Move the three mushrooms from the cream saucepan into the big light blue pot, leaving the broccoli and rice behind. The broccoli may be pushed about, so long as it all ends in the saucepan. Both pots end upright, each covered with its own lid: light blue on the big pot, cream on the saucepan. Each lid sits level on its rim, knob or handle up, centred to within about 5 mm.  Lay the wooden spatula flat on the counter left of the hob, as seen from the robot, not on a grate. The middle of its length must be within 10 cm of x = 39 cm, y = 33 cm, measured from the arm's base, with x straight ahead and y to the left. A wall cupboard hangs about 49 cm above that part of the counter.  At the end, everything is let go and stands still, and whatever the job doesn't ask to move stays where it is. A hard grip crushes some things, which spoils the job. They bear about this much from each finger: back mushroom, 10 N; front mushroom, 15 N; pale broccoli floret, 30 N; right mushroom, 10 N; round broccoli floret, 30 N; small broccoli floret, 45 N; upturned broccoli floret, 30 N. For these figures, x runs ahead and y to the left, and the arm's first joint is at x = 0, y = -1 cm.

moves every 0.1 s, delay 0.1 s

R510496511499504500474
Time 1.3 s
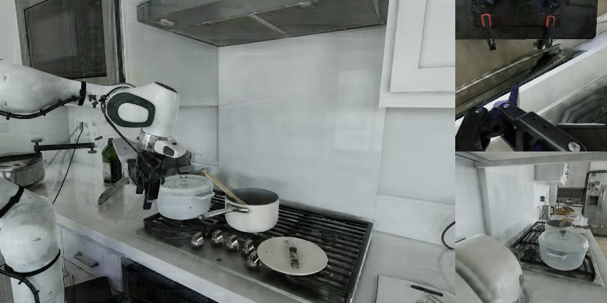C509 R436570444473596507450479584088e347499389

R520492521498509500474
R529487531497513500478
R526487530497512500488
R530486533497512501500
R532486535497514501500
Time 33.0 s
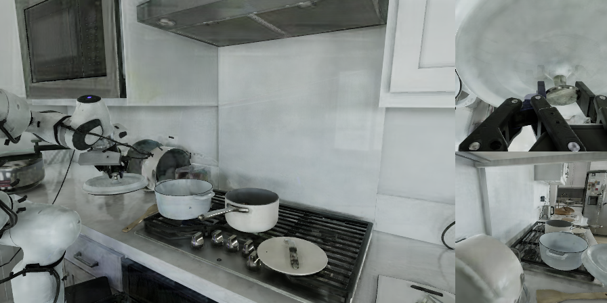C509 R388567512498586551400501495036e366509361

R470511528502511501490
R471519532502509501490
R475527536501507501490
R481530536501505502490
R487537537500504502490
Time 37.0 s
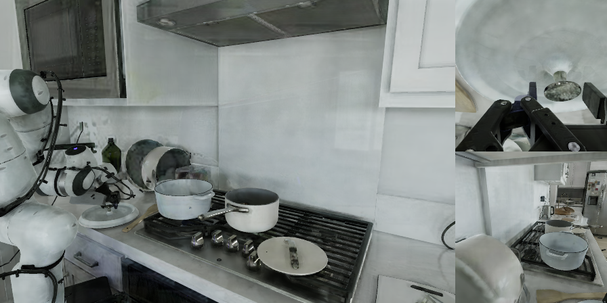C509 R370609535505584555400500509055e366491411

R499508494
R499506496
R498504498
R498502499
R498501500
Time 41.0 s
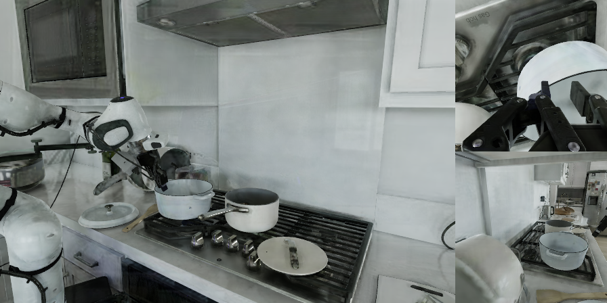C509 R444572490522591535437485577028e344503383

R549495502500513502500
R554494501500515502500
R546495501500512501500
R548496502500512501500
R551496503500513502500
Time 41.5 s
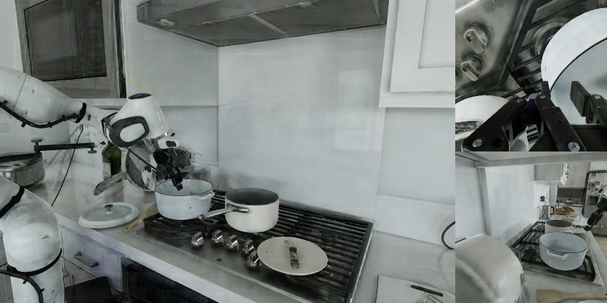C509 R458570489524592532450483585028e351497392

R556495503500515502500
R547496503500512501500
R549497504499512501500
R551498505498513502500
R556497505498514502500
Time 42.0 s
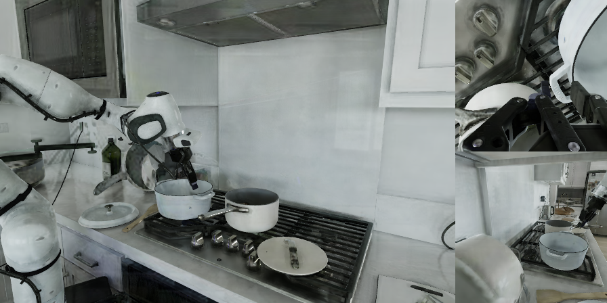C509 R473569489525592529464481591028e360493401

R547498505498511502500
R548500507497511502500
R549500507496511503500
R553500508496513503500
R544500507496510503500
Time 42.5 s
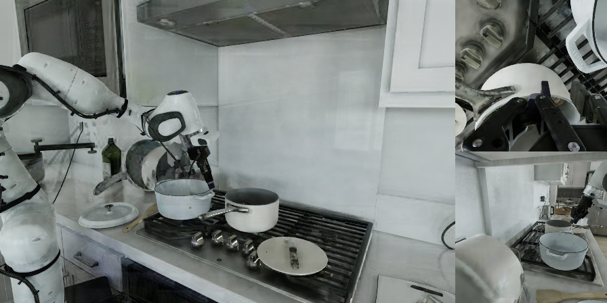C509 R489569490526594524478481596028e372490410

R546500508496511503500
R548500508496512503500
R553499508495513503500
R544500507496510503500
R547501508496511503500
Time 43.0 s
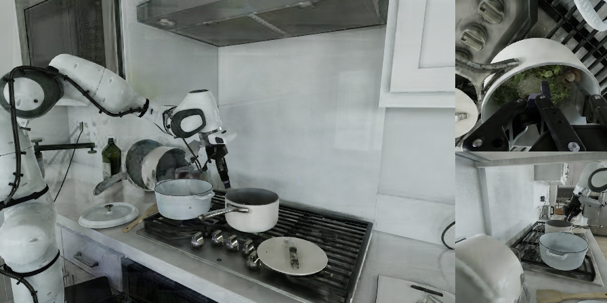C509 R503569492525595518492483598028e385491418

R549501508496512503500
R554500508495513503500
R545499507496511502500
R547502508496511503500
R549503507495512503500
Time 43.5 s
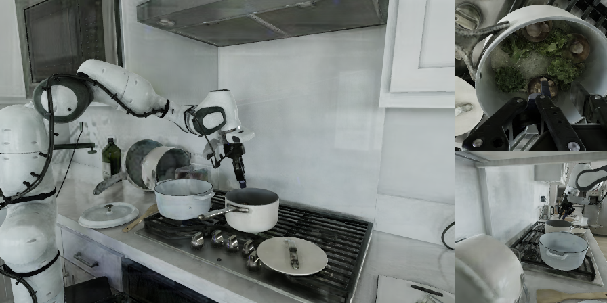C509 R517570494522597513506486599028e399495425

R550504507495513503500
R543503506496511502500
R533510505496509501500
R524515503496507500500
R517516501496506500500
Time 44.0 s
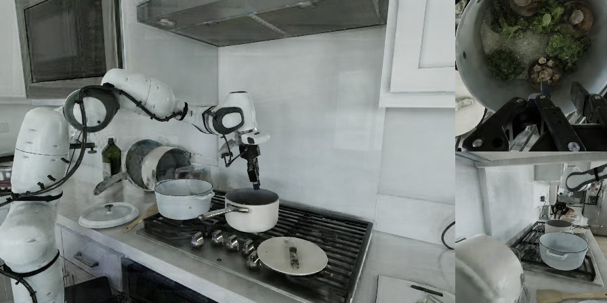C509 R529574496519598508518489598028e411500431

R513515500496506500500
R511512500497505500500
R510509500497504499500
R509507500497503499500
R509506500497503498500
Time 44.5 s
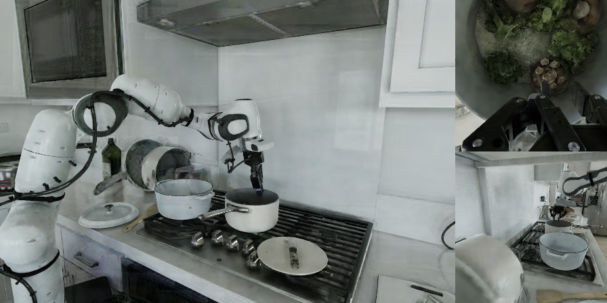C509 R531580496518598506522490597028e415503433

R509506500497503498500
R509506501497503498500
R509504501497503498500
R508501501497502498500
R508499501497502497500
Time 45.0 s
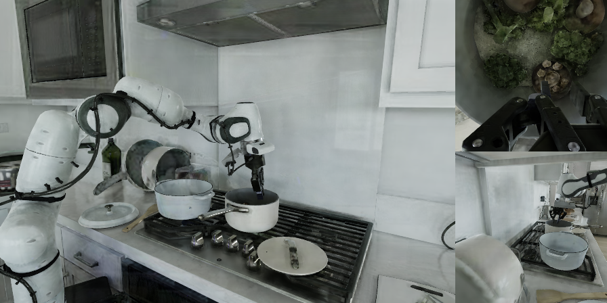C509 R532582496517598505524491597028e416504434

R507498501497501497500
R506498501498501498500
R506498501498501498500
R505499501
R504500501
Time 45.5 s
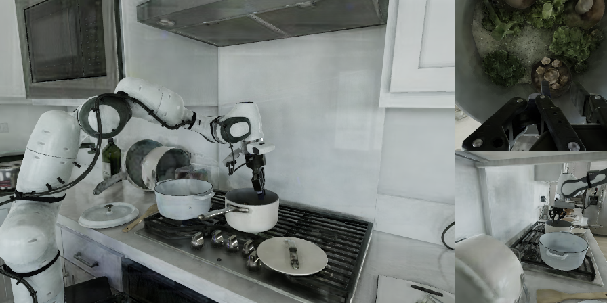C509 R533582496518598504525492596028e416504434

hold
hold
hold
hold
R499499499
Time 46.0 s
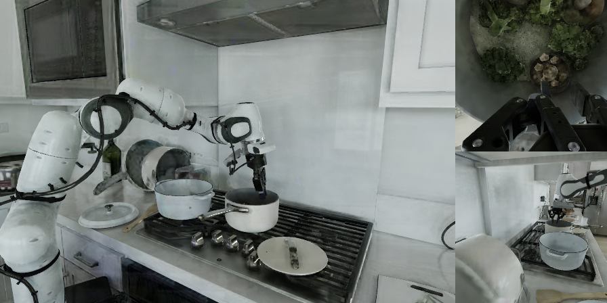C509 R534582497519598503525492596028e417505435

R498499499
R498500499
R498500499
R498500499
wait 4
R500512500500501497500
R501521500500501494500
R503528500500502492500
R501529501501502492500
R501524501501501494500
R501519500501501495500
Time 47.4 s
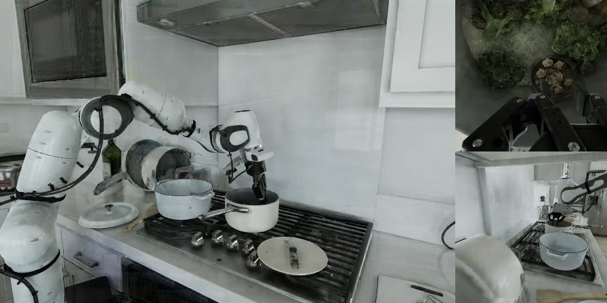C509 R535590497524597502527492596028e417505435

R502514500501501496500
R502511500501501496500
R503511501501500497500
R503511501
R504512502
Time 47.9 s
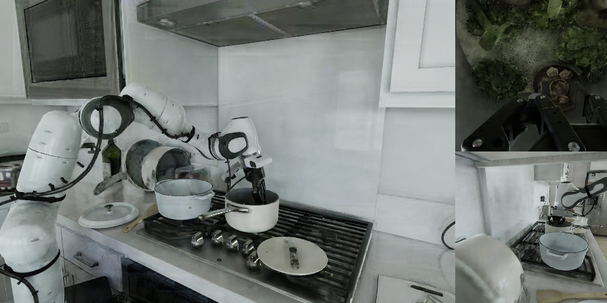C509 R535594496526597502527491596028e417505435

R505511502
R505509502
R504506502
R504504502
R503503502
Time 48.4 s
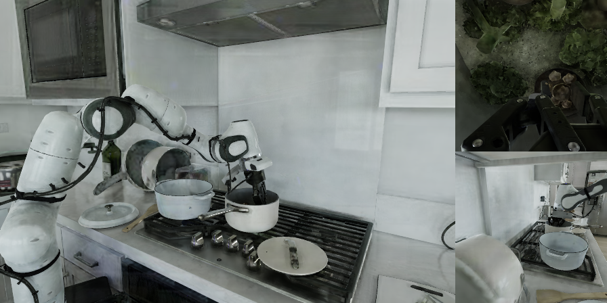C509 R536596496526597502527491596028e417505436

R502503502
R501503501
R500502501500501499495
R500501500500501500495
hold
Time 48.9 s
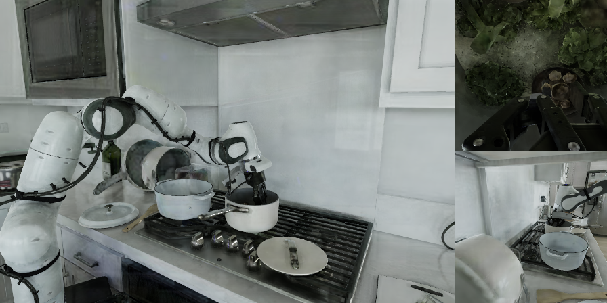C509 R536597497528596503527490596023e417505436

hold
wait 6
R500499500500500500492
R500499500500500500492
R500499500500500500495
hold
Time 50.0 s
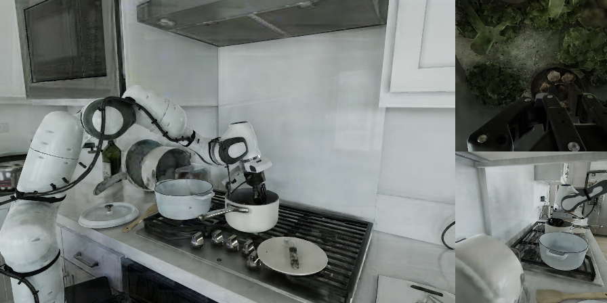C509 R536597497528596503527490596015e417505436

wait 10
R500500500500500500507
R500500500500500500507
hold
hold
hold
